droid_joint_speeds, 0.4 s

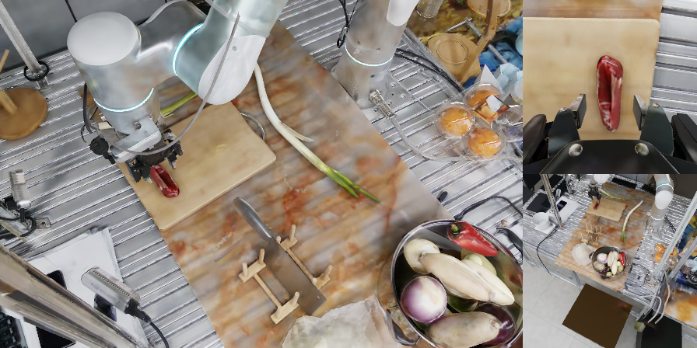R joints 16 -26 -1 110 0 45 -83, 584 44 95, -1 -1 -100, 99 14 -1, 55. Camera 623 546 990, -24 -39 -89, -88 48 2

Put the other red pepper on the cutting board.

[0.00, 0.01, 0.00, -0.01, 0.00, -0.02, 0.00, 0.43]
